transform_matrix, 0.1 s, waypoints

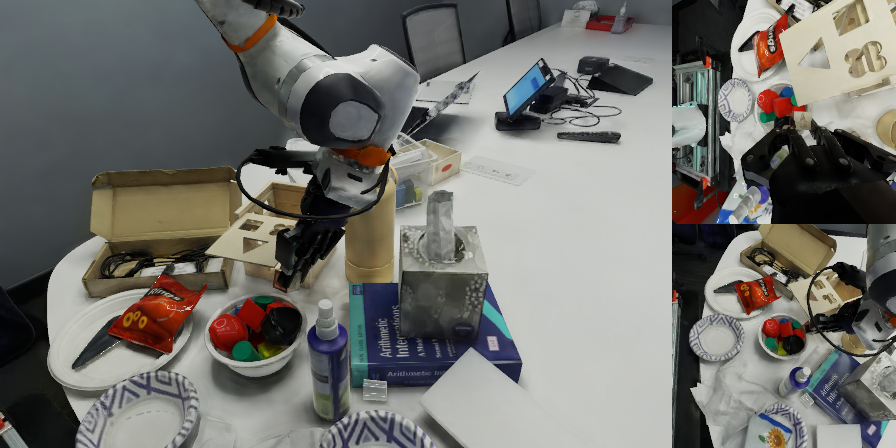R 447 65 121, -37 28 -89, 93 4 -37, 29. Camera 69 -349 558, 65 55 -53, 63 -78 -4
matrix: 0.067 0.928 -0.368 0.447 0.958 0.043 0.285 0.065 0.280 -0.371 -0.885 0.121; gripper: 0.029

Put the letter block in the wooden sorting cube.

matrix: -0.035 0.924 -0.381 0.467 0.972 0.119 0.201 0.064 0.231 -0.363 -0.903 0.176; gripper: 0.000
